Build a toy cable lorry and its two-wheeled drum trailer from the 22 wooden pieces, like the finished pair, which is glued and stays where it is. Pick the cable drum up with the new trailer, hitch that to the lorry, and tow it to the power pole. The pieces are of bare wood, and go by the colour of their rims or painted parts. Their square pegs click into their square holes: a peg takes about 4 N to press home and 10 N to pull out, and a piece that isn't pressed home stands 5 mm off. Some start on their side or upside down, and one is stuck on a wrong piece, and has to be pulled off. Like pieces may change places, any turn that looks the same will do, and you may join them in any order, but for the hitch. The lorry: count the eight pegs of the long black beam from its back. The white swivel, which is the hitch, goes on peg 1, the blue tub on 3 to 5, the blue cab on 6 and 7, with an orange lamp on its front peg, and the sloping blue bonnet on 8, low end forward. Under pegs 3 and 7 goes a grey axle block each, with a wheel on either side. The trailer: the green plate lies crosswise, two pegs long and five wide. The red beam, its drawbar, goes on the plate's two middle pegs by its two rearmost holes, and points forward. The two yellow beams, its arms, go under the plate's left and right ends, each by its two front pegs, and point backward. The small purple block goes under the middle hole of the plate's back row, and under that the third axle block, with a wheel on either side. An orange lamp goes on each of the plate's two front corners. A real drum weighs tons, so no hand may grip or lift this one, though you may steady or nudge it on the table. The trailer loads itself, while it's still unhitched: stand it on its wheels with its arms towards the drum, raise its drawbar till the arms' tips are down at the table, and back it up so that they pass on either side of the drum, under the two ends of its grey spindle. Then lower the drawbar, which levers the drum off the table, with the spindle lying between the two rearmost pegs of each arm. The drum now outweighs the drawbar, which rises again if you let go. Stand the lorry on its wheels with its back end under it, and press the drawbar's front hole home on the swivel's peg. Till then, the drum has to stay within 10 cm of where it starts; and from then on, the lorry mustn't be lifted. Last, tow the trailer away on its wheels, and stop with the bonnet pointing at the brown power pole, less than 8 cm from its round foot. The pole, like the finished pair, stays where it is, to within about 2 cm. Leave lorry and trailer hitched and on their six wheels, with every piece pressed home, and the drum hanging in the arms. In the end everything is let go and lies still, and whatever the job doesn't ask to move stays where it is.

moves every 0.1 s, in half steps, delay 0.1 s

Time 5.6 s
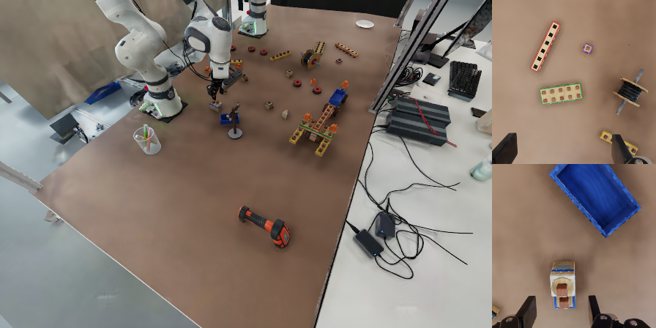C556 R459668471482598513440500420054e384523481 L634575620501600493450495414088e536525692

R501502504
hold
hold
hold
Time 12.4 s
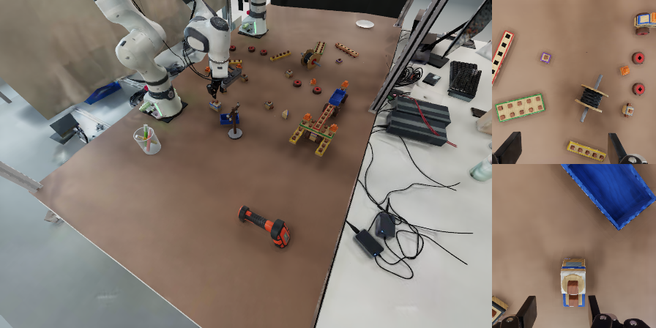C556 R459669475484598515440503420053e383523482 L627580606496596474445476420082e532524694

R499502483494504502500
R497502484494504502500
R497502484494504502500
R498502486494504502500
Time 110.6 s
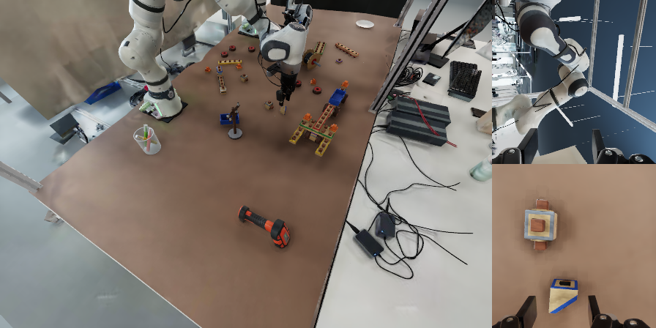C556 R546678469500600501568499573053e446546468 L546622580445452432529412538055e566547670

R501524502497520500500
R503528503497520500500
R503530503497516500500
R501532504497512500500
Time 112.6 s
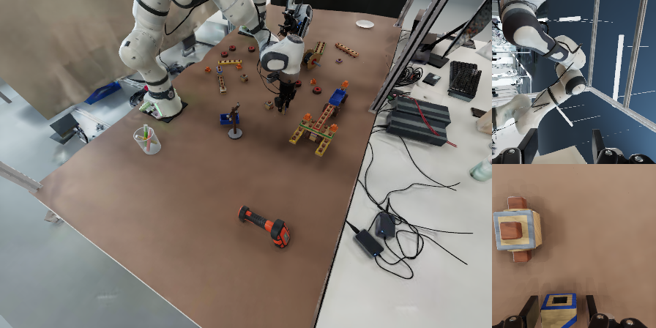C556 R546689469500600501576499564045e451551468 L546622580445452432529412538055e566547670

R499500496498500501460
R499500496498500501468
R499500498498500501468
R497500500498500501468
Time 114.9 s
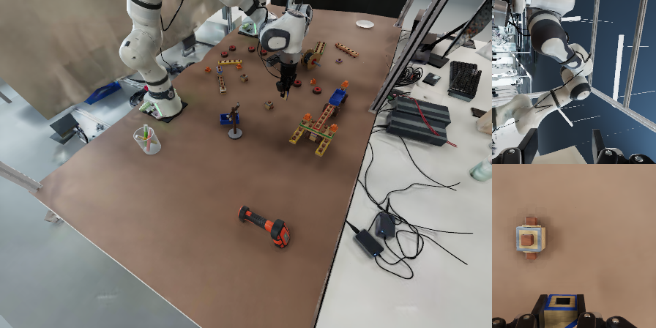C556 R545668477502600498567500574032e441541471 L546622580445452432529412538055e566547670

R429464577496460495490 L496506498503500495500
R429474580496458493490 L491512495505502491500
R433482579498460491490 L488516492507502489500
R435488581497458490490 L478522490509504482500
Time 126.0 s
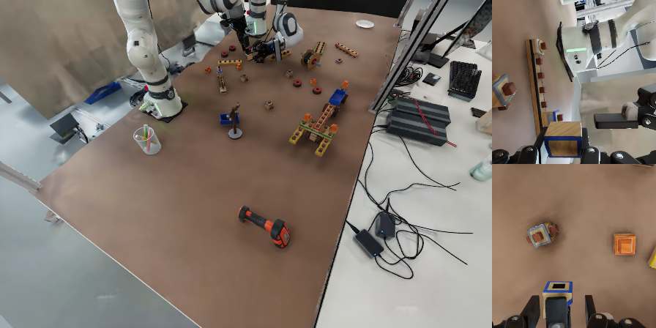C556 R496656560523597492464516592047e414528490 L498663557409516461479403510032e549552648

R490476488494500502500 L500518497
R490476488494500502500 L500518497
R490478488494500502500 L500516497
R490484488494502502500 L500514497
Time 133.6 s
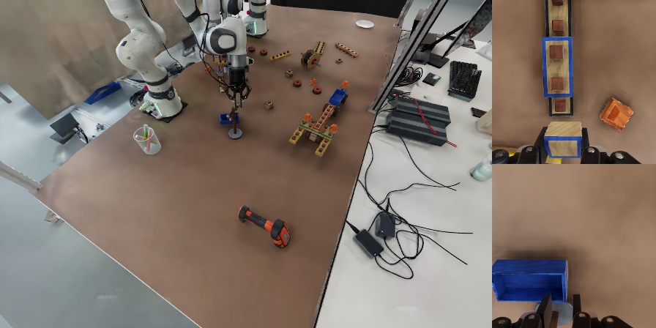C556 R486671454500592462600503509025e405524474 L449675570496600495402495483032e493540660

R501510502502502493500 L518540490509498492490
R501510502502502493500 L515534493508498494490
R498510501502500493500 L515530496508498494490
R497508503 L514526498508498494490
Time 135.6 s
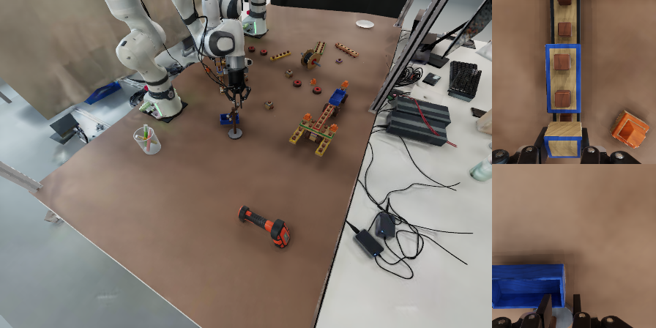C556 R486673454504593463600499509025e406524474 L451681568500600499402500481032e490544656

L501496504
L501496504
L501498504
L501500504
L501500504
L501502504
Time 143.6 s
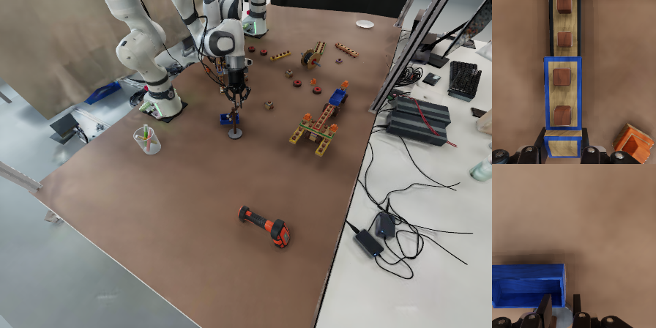C556 R486673454503593463600500509025e406524474 L451684566500600499402500481032e490546653

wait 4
L499502498
L499504498
L499508498
L499508498
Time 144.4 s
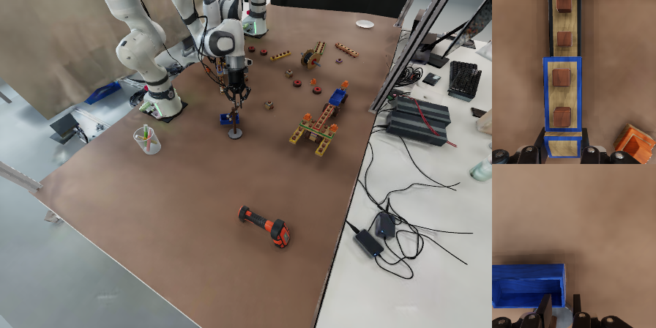C556 R486673454503593463600500509025e406524474 L451685566500600499402500481032e490547653

L500510497
L500512497
L500516500
L500522500
L501526502502500499490
L503530503
L504532505
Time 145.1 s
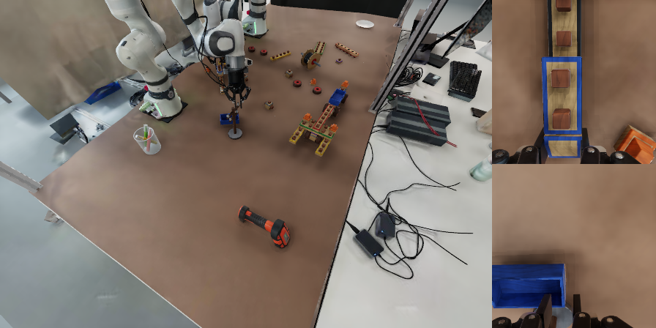C556 R486673454503593463600500509025e406524474 L451686566500600499402500481032e489547652

L504534505
L505540506503500497490
L505546506
L505546506505500493490
L504546507505500488490
L504546507501500489490
L504546507498500488490
L505546506496500493490
L505546506495500497490
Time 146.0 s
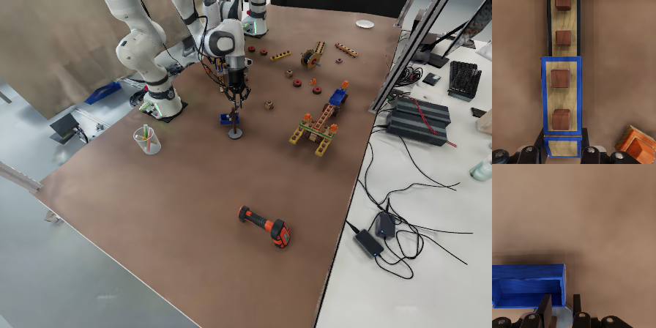C556 R486673454503593463600500509025e406524474 L451686566500600499402500482032e489547652

L505546506494500499490
L506546508495500504490
L506546508499500506490
L506546508505500506490
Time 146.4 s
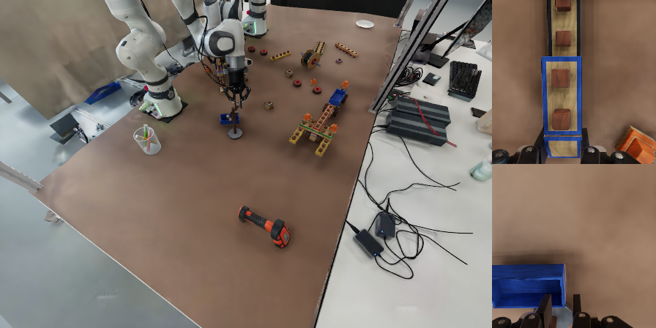C556 R486673454503593463600500509025e406524474 L451686566499600498402498482032e490547652

L506546508509500505490
L506544508511500501490
L506544508513500494490
L505544506515500490490
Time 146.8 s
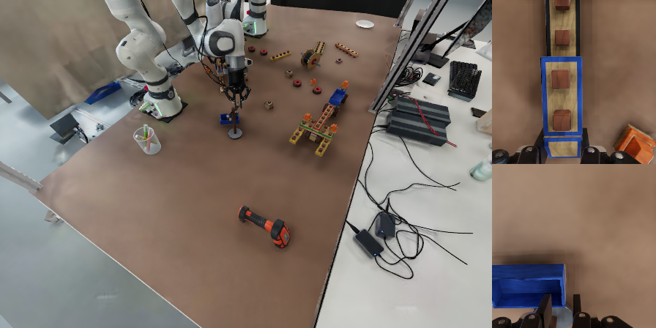C556 R486673454503593463600500509025e406524474 L451687566496600499402496482032e491547652

L505544506513500487490
L505544506509500482490
L506546508503500482490
L505546506497500481490
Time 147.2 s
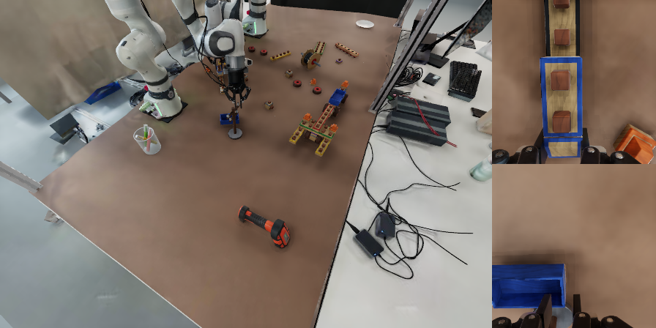C556 R486673454503593463600500509025e406524474 L451686566497600503402498482032e491548651

L508546506497500487490
L508546506496498495490
L508546506
L508546506
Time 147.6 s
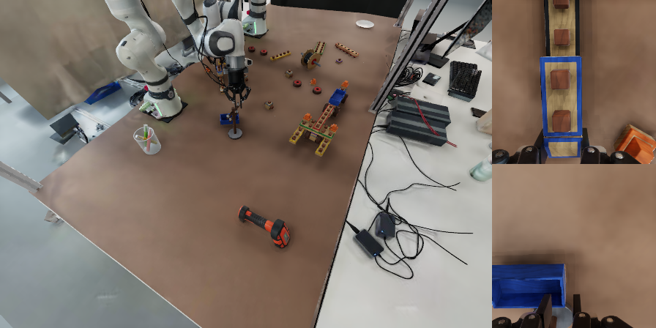C556 R486673454503593463600500509025e406524474 L451686566500600502402500482032e490548651

L508546506
L508544506
L507536505
L505528503
L504522502496498498490
L503514500
L504506499494498499490
L503500497494498499490
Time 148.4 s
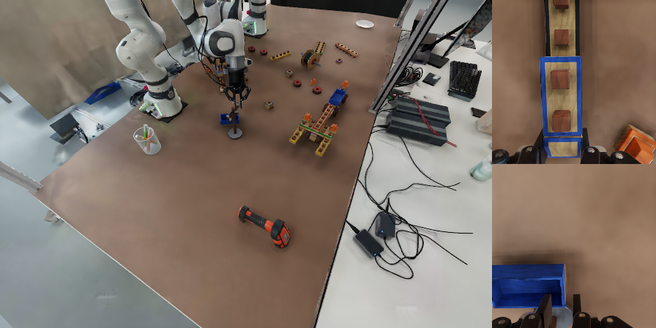C556 R486673454503593463600500509025e406524474 L451686566499600501402500482032e490548651

L503496500
L504492502
L504488502
L505486503
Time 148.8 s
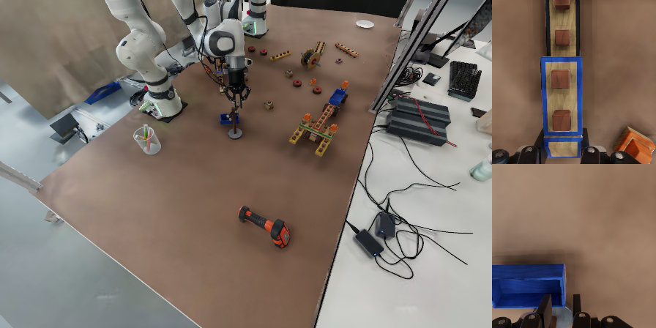C556 R486673454503593463600500509025e406524474 L451686565499600500402499482032e490548651

L505486503
L505486503
L505486503
L505486503
L505486503
L505488506
L505490506
L505494506
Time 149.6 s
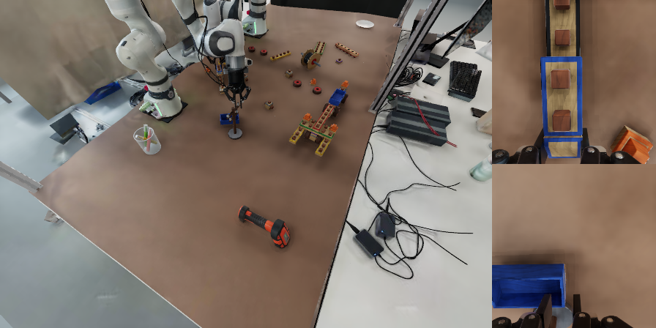C556 R486673454503593463600500509025e406524474 L451685565499600499402499482032e490547652

L503498503
hold
hold
hold
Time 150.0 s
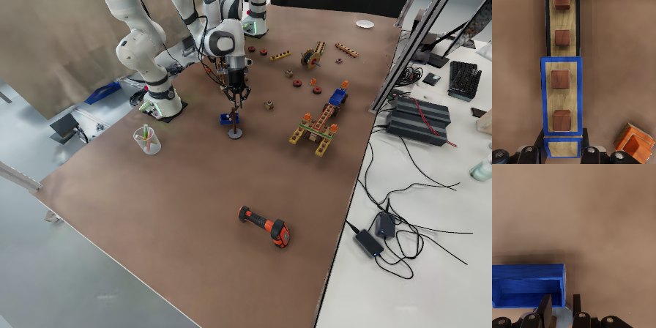C556 R486673454503593463600500509025e406524474 L452684566500600499402499481032e491546653

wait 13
L500504497
L500506497
L500508497
L500508497
L500508497
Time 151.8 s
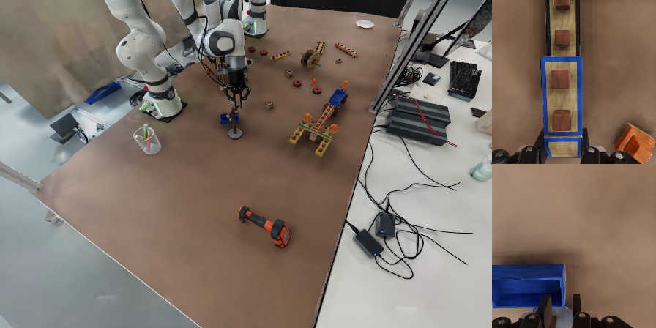C556 R486673454503593463600500509025e406524474 L451685566500600499402499482032e490547653

L500506497
L500508497
L500512500
L500516500
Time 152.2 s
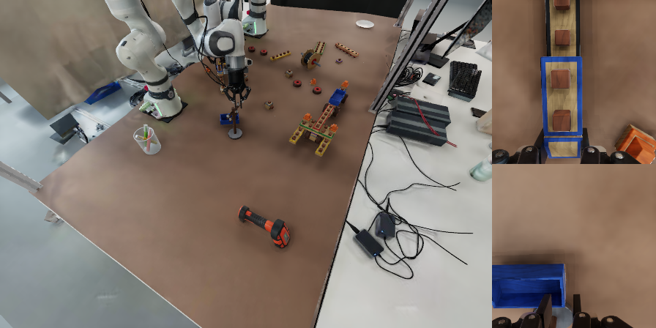C556 R486673454503593463600500509025e406524474 L452686566500600499402500482032e490547652

L501518502
L503522503
L504528505502500499490
L504532505
L504538507
L505542509
L505548509503500497490
L506552510
L507558512
L507558512505500491490
L506558510506500485490
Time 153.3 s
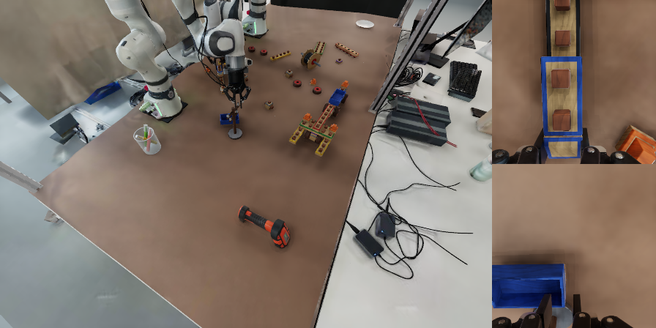C556 R486673454503593463600500509025e406524474 L452687566500600499402500482032e490547652

L507558512501500486490
L506558513499500490490
L506558513497500497490
L507558515495500504490
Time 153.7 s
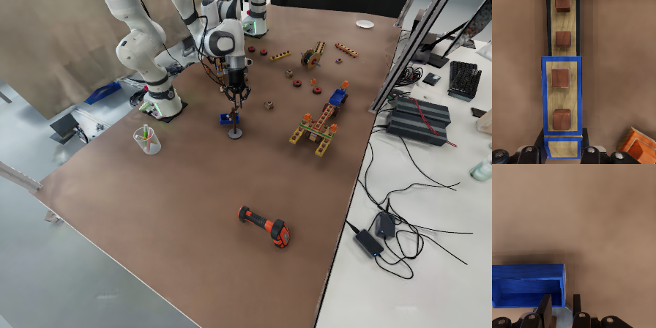C556 R486673454503593463600500509025e406524474 L452686566504600497402503482032e489547653

L509558514498500510490
L507556515500500513490
L507556515507500515490
L506556513513500515490
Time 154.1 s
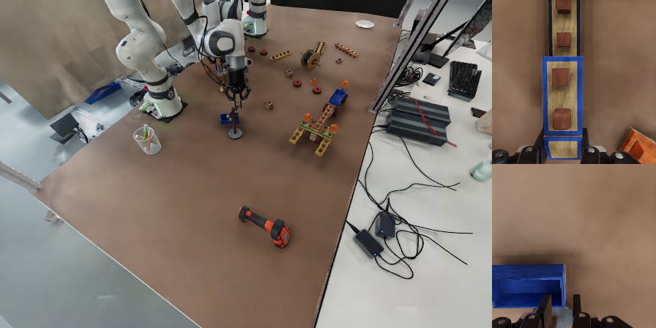C556 R486673454503593463600500509025e406524474 L452687566501600494402500481032e490547653

L506556513517500512490
L506556513521502506490
L506556513522502498490
L505554512523502494490
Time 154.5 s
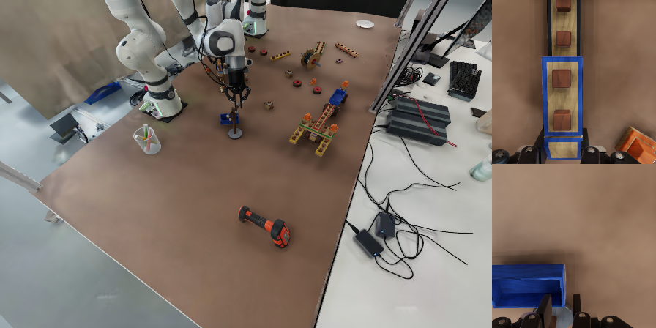C556 R486673454503593463600500509025e406524474 L452687566497600497402497481032e492547652

L505556512519502489490
L505556512514502486490
L505556512506502485490
L505556512500502484490
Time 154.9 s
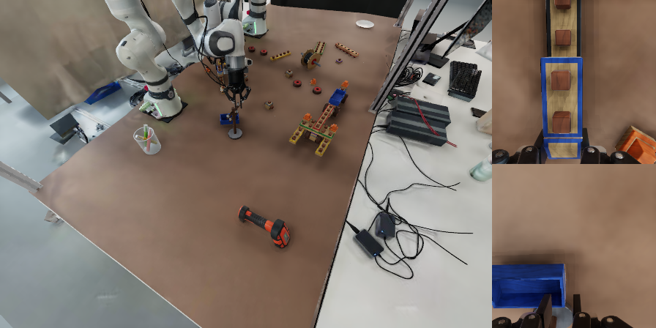C556 R486673454503593463600500509025e406524474 L452687566500600501402500481032e491548651

L507556512501500494490
L507556512501500504490
L507556512502500506490
L507556512502500506490
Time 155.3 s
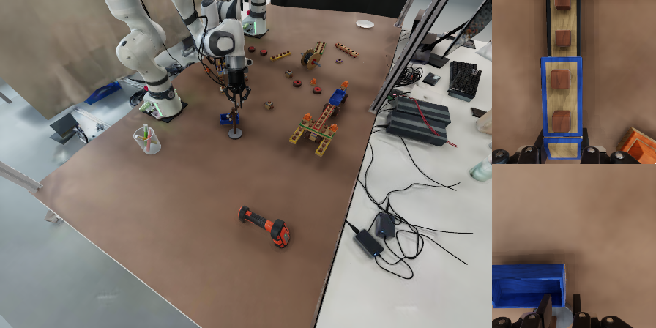C556 R486673454503593463600500509025e406524474 L452687566503600500402503481032e489548652

L507556512
L507556512
L506544510
L504534507502500506490
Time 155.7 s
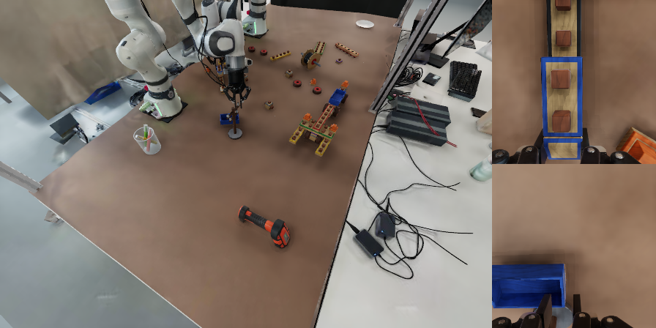C556 R486673454503593463600500509025e406524474 L452687566503600499402503481032e490548652

L502524506502500506490
L501514502501500507490
L500506500501500507490
L499498498499500508490
L500494503501500507490
L498490507502502506490
L498488510502502506490
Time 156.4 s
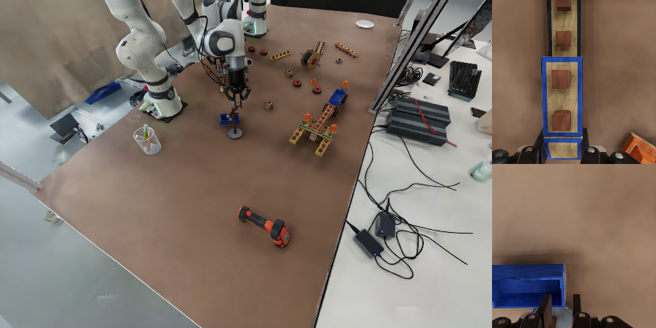C556 R486673454503593463600500509025e406524474 L452687564502600498402502481032e490548651

L498484510502502506490
L498484510502502506490
L498484510502502506490
L498484510502502506490
L498484510502502506490
L499486511
L502490512
L503496513
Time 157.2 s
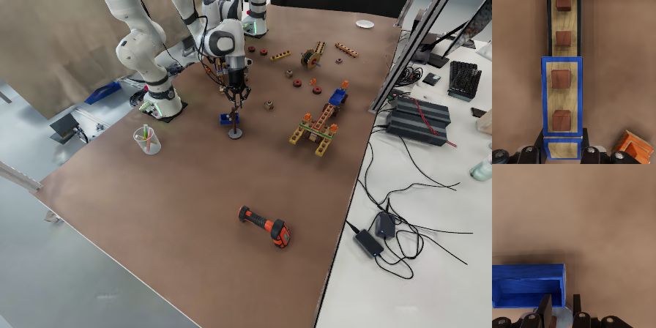C556 R486673454503593463600500509025e406524474 L451685564500600498402499481032e491547652

L503500510
L501502507
hold
hold
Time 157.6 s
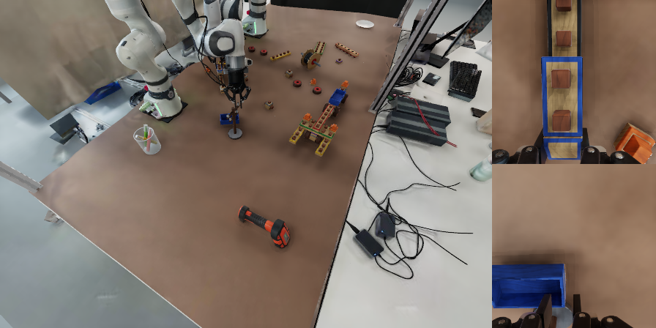C556 R486673454503593463600500509025e406524474 L452685566499600499402499482032e492546652

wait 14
L499502496
L499504496
L500508497
L500510497
L500512497
L500514497
L500518500
L500524500
L500526500502500499490
L500528500
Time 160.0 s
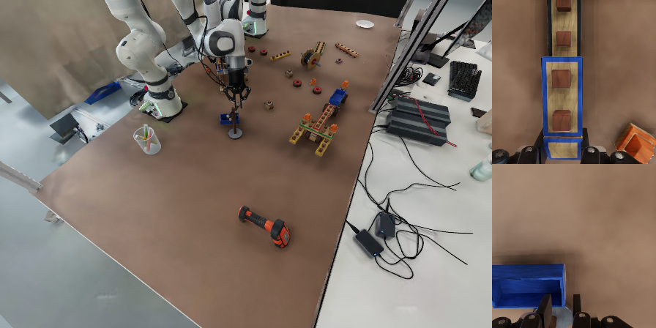C556 R486673454503593463600500509025e406524474 L452686566499600499402499482032e491547652

L500530500
L501530502
L501532502
L503538503502500499490
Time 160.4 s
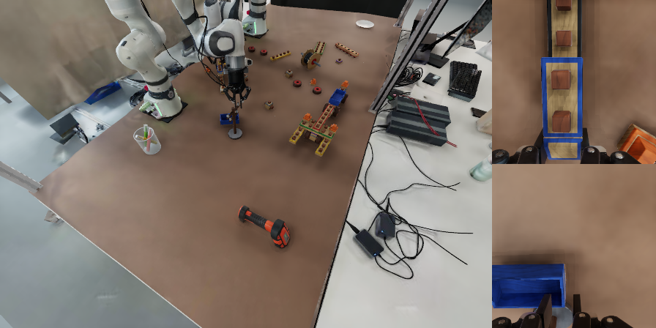C556 R486673454503593463600500509025e406524474 L452687567500600499402499482032e491547652

L504542505
L504548505
L504554507503500497490
L505558509
L505564509
L506570510
L506570510505500491490
L506570510507500484490
L506570510503500485490
L506568510497500487490
L506568510495500494490
L506568510492500499490
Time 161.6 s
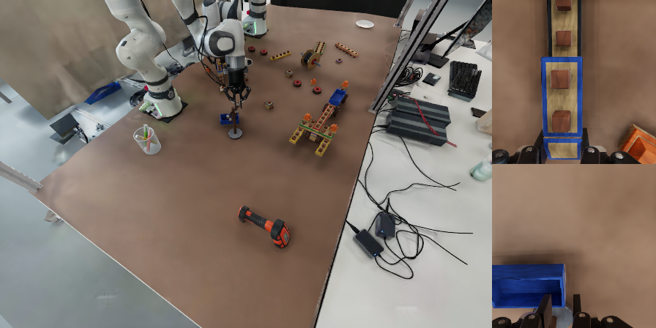C556 R486673454503593463600500509025e406524474 L452687567502600499402502482032e490547652

L506568510494500505490
L507568512496500508490
L506568510503500510490
L506568510509500511490
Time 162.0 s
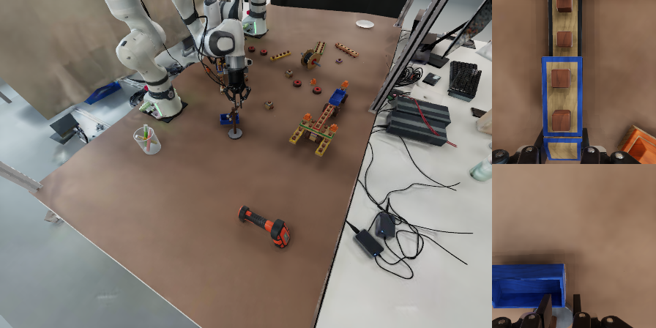C556 R486673454503593463600500509025e406524474 L452687566500600496402499482032e491547652

L506568510514500507490
L506568510518500503490
L506568510517500496490
L506568510521500490490
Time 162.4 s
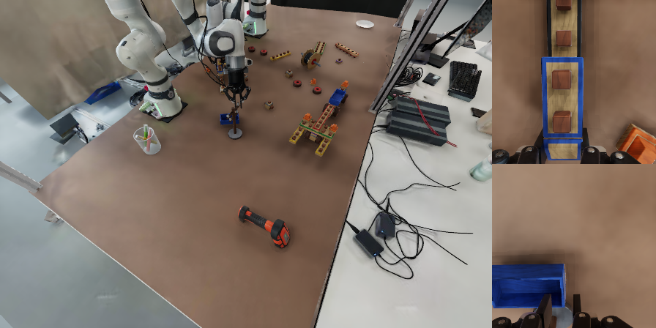C556 R486673454503593463600500509025e406524474 L452687567496600499402496481032e493547651

L506568510515500487490
L506568510512500483490
L506566510503500482490
L505566509499500480490
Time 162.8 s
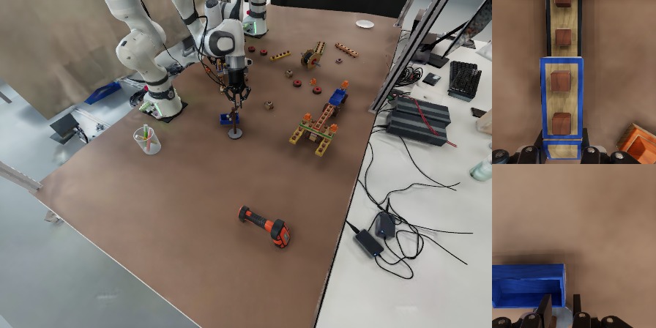C556 R486673454503593463600500509025e406524474 L452687567498600503402499481032e492548650

L508566509497500490490
L508566509497500500490
L508566509
L508566509
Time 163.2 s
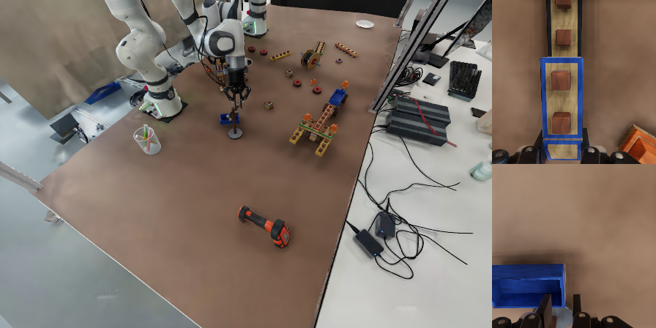C556 R486673454503593463600500509025e406524474 L452687567501600501402502481032e491548651

L506566510
L506566510
L504554507
L503540503498500501490
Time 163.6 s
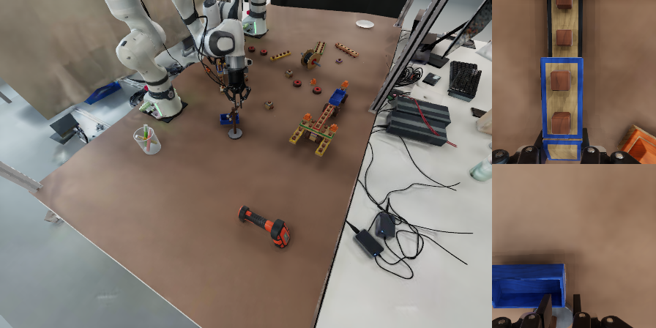C556 R486673454503593463600500509025e406524474 L452687567501600501402501481032e491548651

L501528502
L499514498497500503490
L498504494
L498494494494500502490
L497490497
L499488498
L500484503
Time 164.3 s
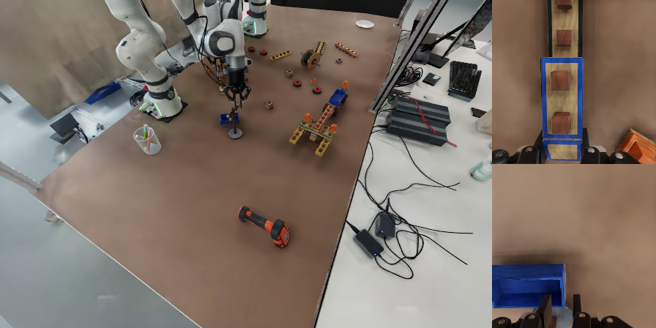C556 R486673454503593463600500509025e406524474 L451687565500600499402500481032e491548651

L501482504
L502486506
L504490507
L505494509
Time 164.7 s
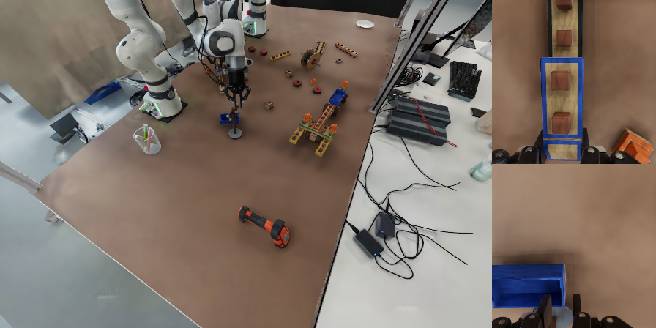C556 R486673454503593463600500509025e406524474 L451685564500600498402499481032e491547651

L505496509
L505496509
L505496509
L505496509
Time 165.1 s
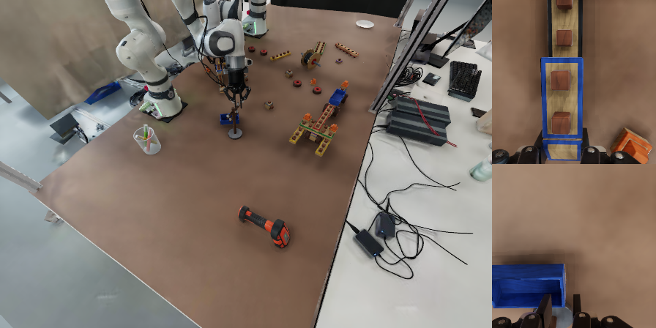C556 R486673454503593463600500509025e406524474 L451685565499600498402499481032e492547652

L505496506
L505498503
hold
hold
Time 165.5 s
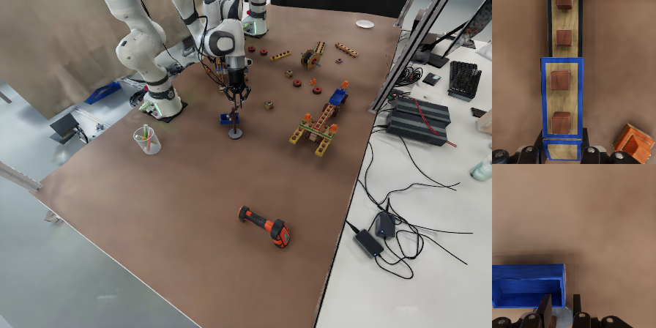C556 R486673454503593463600500509025e406524474 L451685566500600498402499482032e492546652

hold
hold
hold
hold
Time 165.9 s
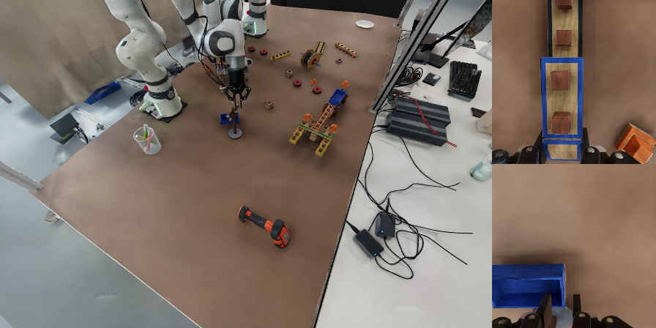C556 R486673454503593463600500509025e406524474 L452685566500600498402500481032e492546652

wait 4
R498512494 L499510498
R498522488 L500520500
R496532483 L500520500
R499540480500502500500 L500518500
R500542482 L499514498
R504542483 L497510497
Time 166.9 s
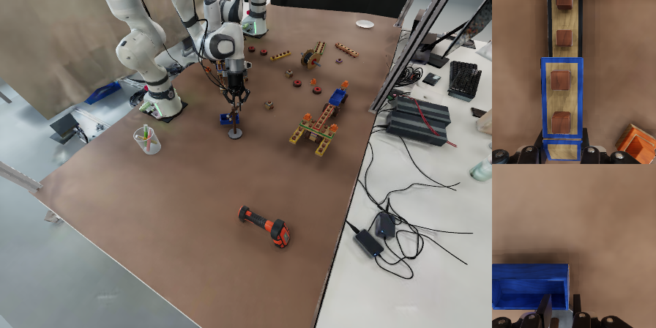C556 R485676452502592462600502510025e409525472 L452686566500600498402499481032e492546652

R507540486 L497508497500500500514
R509536489 L497508497500500500514
R509532489 L497508497500500500514
R511530491 L499508498500500500508
